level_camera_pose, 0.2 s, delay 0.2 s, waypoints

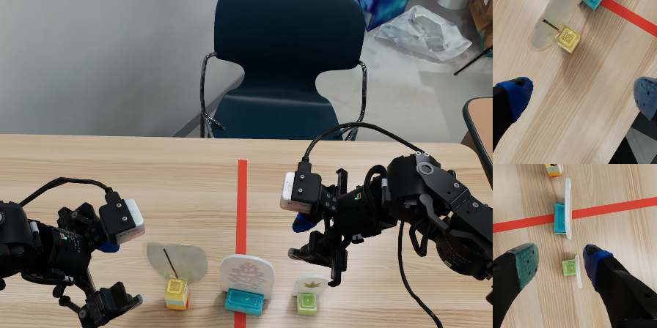R 86 564 322, -56 82 13, 17 -3 98, 35. L -147 582 278, 44 86 25, 48 1 -88, 84. Camera 789, 2 77 63, 100 -3 0
R521641331444582513517497598035 L463645320544586525548501412084

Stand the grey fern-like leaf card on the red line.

done
